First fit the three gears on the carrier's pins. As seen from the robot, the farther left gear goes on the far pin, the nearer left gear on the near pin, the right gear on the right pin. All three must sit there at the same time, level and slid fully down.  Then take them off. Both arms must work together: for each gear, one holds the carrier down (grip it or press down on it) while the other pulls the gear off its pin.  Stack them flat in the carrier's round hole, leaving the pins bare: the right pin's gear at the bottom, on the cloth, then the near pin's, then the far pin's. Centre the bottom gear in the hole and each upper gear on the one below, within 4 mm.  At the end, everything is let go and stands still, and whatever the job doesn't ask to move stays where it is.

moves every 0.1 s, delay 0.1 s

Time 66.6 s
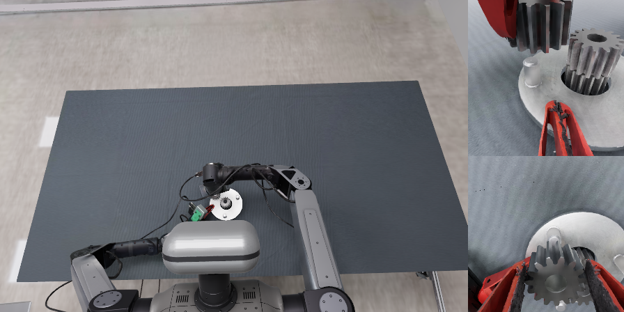C567 R478783333497600505595501532042 L475796324566530569571502430000

R508494499501503499490 L495511496496498501500
R507494499501503500490 L496511496496499501500
R507495499 L496511495496499501500
R507495500501502500490 L496511496496499501500
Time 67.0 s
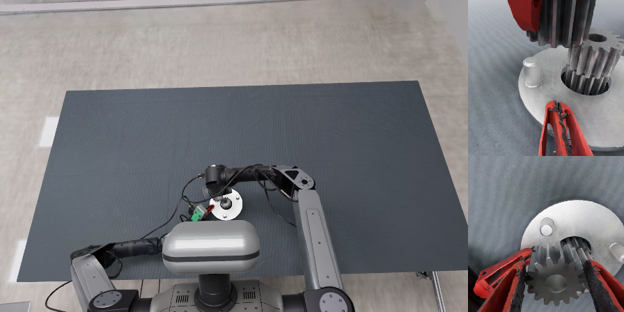C567 R480782331498600505596501529042 L475796324566530569571502430000

R507496500501503500490 L495511496496499500500
R506496499 L495511496496498500500
R506497499501502499490 L495511496497499501500
R505497499 L495511496497499501500
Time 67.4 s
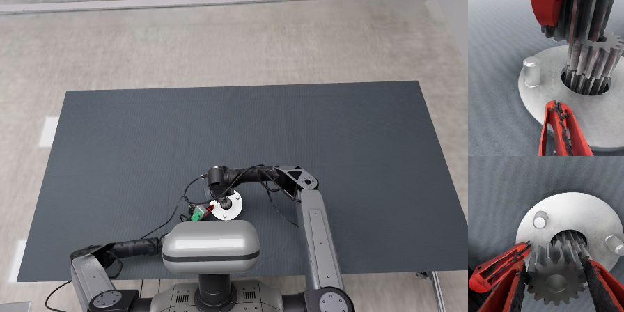C567 R482782329498600504597501526042 L475796324566530569571502430000

R504498499500502500490 L495511496497499501500
R505497500 L495511496497499501500
R504497501 L495511496497499502500
R503498501 L495511496496499502500
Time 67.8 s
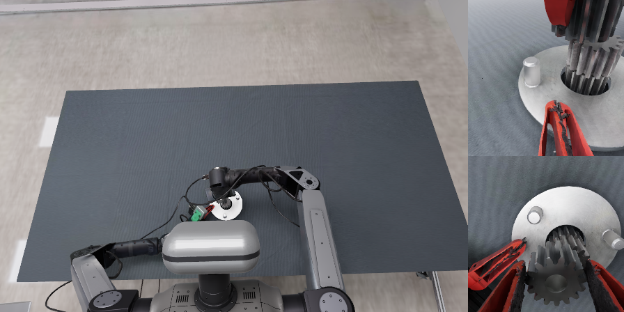C567 R484782329498600504597501524042 L475796324566530569571502430000

R503498500501502500490 L495511496496498501500
R504498500 L495511496496498500500
R504498501 L495511496496499501500
R504497501 L495511496497499501500
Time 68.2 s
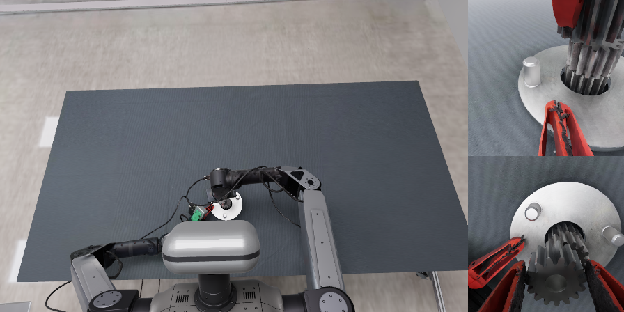C567 R484782328498600504597501523042 L475796324566530568571502430000

R503497500501502500490 L495511496496498501500
R503498500 L495511497497499501500
R503498501 L496511496496499501500
R504498501 L495511496497499501500
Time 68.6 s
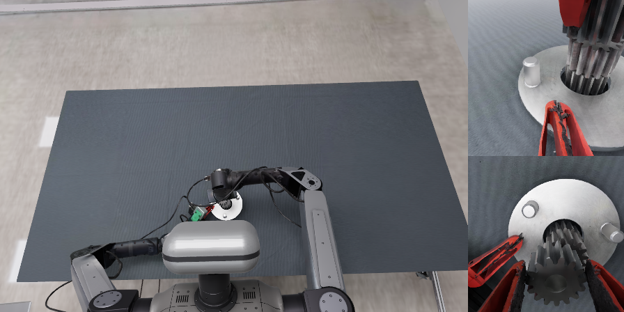C567 R485782327498600504598501521042 L475796324566530568571502430000

R504498501501501499490 L495511497496498501500
R504498501 L495511496497498501500
R502498501 L495511496496499501500
R502497502 L496511496496499501500
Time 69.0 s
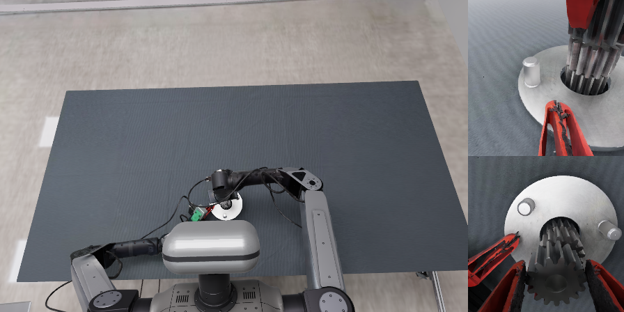C567 R486782327498600504598501521042 L475796324566530569571502430000

R502497502 L495511496496498501500
R502497502 L495511496496498501500
R501497502 L496511496496499501500
R501498503 L496511495496499501500
R501498503 L496511496496499501500
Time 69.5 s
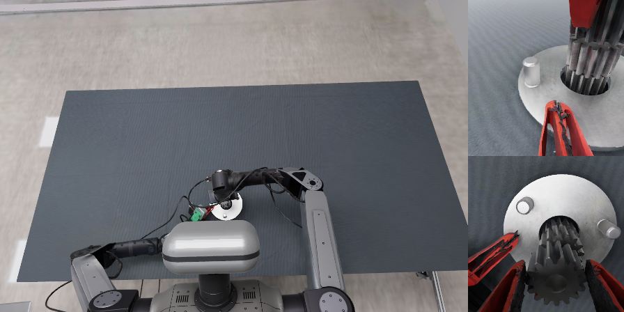C567 R486782326499600504598501521042 L475796324566530569571502430000

R501499502 L495511496496499501500
L495511496496498501500
L495511497496498501500
L496511496496499500500
R501502500 L496508495496499500500
R503505500 L495505496496499501500
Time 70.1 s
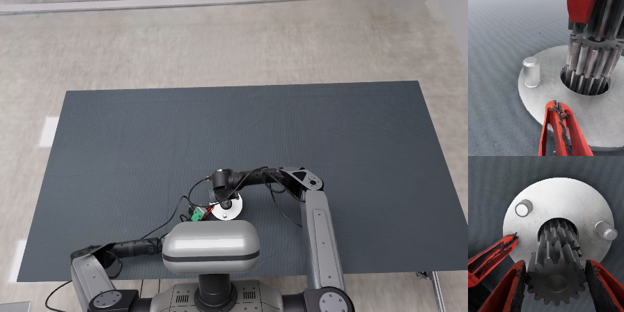C567 R486782327499600505598500520042 L475796324566530569571502430000

R504506499 L494501496497499501500
R504507498 L494497497497499501500
R502505498 L492492496
R500504498 L492487495
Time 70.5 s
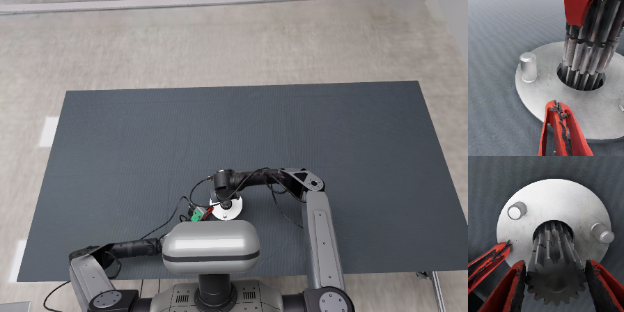C567 R488783328499600505598500520042 L475796323566534567571500430000

R499503498 L491487497
R499503498499500500514 L492486496
R500502499499500500513 L491486495
R500502499499500500510 L491485494
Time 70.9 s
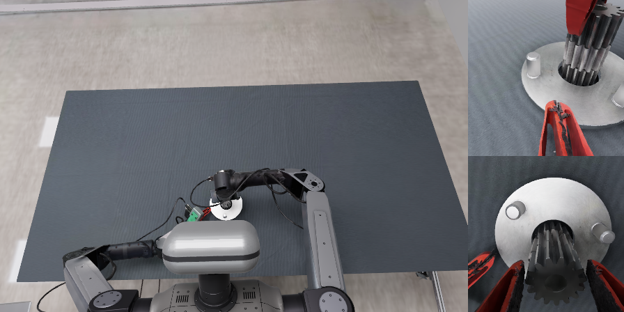C567 R488784327499600505598500520048 L471792320566535567572499430000

R500502498 L493489496
R500502498 L493490495
R500502499 L492489493
L493490494
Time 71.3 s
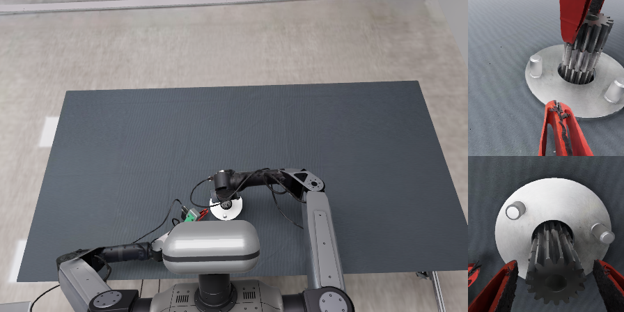C567 R488784327499600505598500520054 L469789318565535567572499430000

L494491497
L496491498
R500496500500500500506 L498492499
R499493499500500500506 L499494500
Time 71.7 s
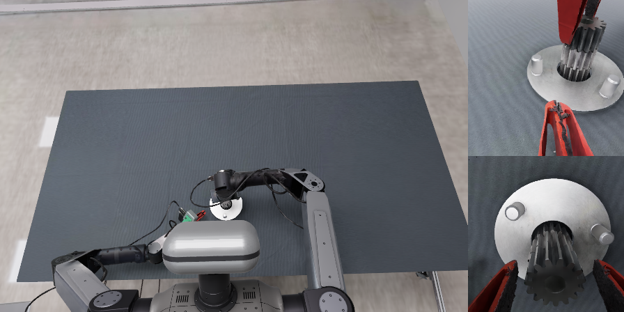C567 R488784328499600505598500520055 L467788316565535567572499431000

R500489499500500500509 L500495501
R499485500501500501506 L501494501
R502484500 L501494501
R505485500 L501495501
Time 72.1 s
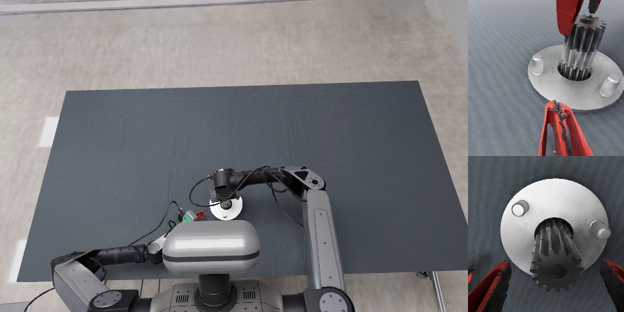C567 R487780327498600506598501520065 L467787316565535567572499431000

R505491501 L500496501
R507493501 L500497501
R509494500
R511493500
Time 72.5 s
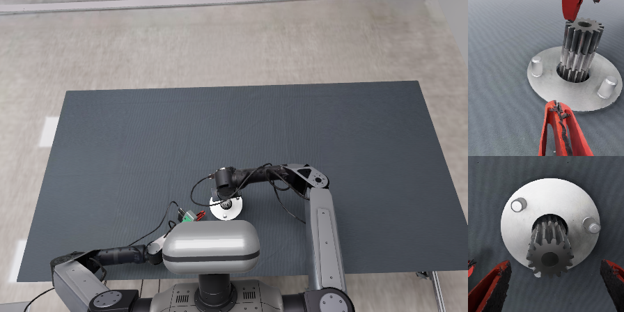C567 R489776327498600506598501521065 L467787316565534567572499431000

R510493501
R509494500
R508495500
R507495500
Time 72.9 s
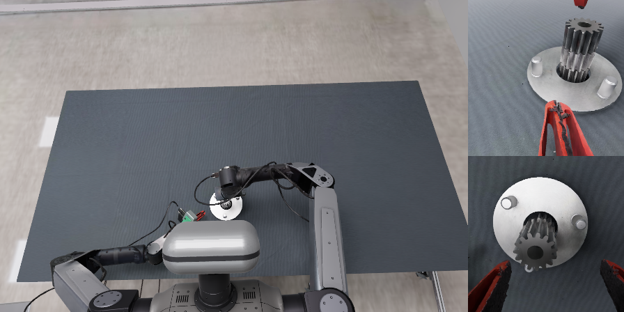C567 R493774328498600506598501521065 L467787316565534567572499431000

R506496500
R505496500
R505497499
R505496500
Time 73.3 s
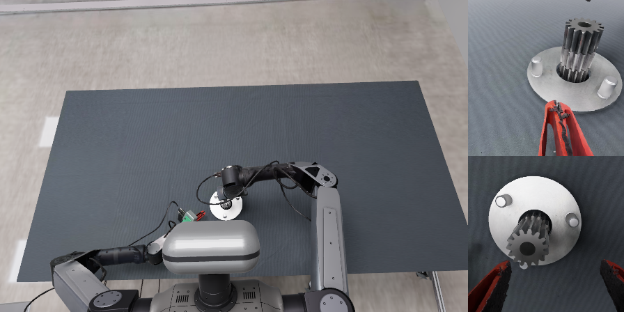C567 R494773328498600506598500521065 L467787316565534567572499431000

R506497500
R505497500
R504497499
R503497499
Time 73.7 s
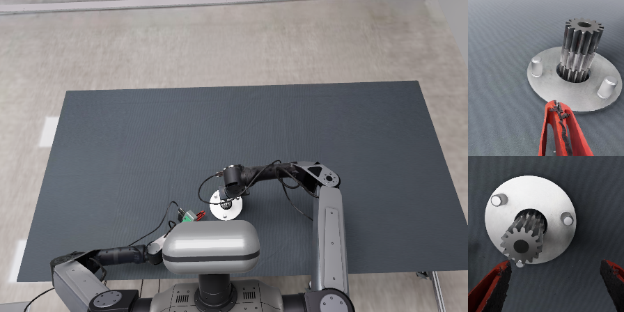C567 R496772328498600506598500520065 L467787316565534567572499431000

R503497500
R504498500
R503498500
R503498499
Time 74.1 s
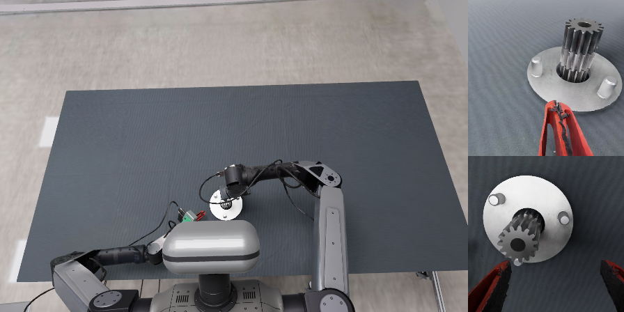C567 R497772328499600506598500520065 L467787316565534567572499431000

R502498499
R503498499
R503497500
R503497500
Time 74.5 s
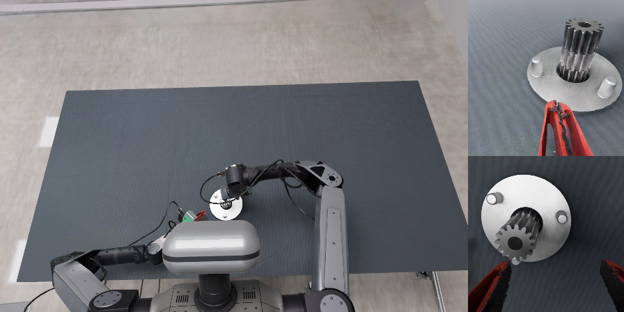C567 R498771328499600506598500520065 L467787316565534567572499431000

R503498500
R503498499
R503498499
R502498499
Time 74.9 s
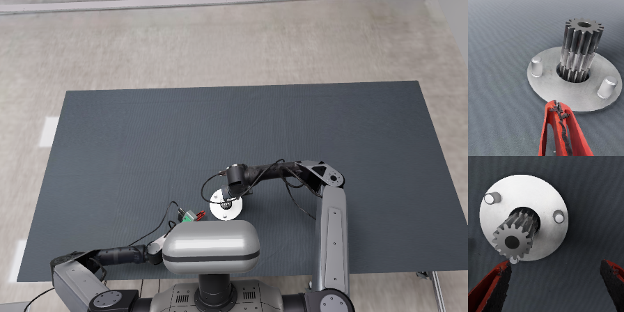C567 R499771328499600506598500520065 L467787316565534567572499431000

hold
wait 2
L500500500500500500540
L500500500500500500540
L500500500500500500540
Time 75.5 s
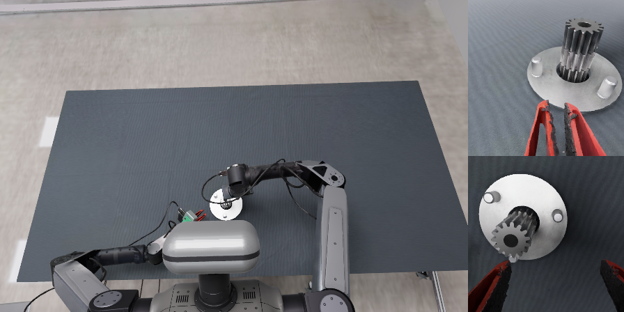C567 R499770328498600506598500520065 L467787316565534567572499431020

L500500500500500500536
L500500500500500500522
L500500500500500500509
hold
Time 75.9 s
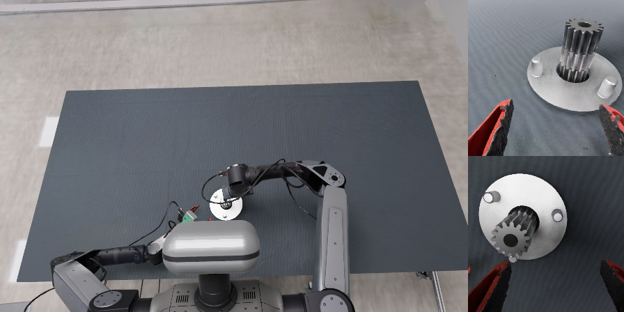C567 R499770328498600506598500520065 L467787316565534567572499431065

hold
hold
hold
hold
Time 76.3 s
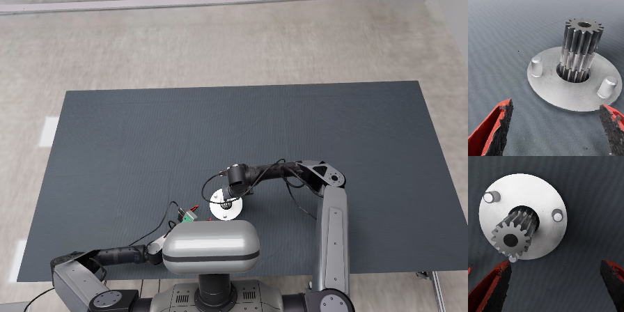C567 R499770328498600506598500520065 L467787316565534567572499431065

hold
hold
hold
hold
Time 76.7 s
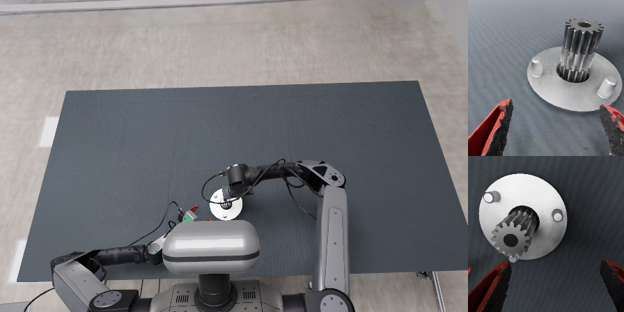C567 R499770328498600506598500520065 L467787316565534567572499431065

hold
hold
hold
hold
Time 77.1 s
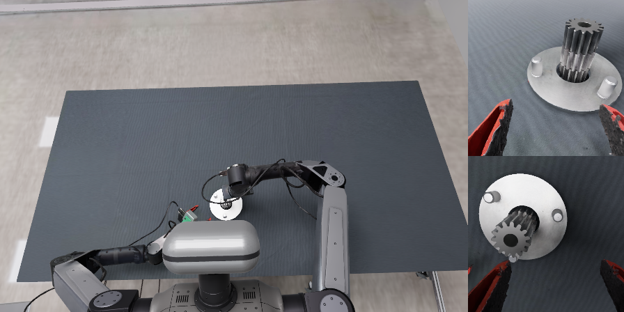C567 R499770328498600506598500520065 L467787316565534567572499431065

done
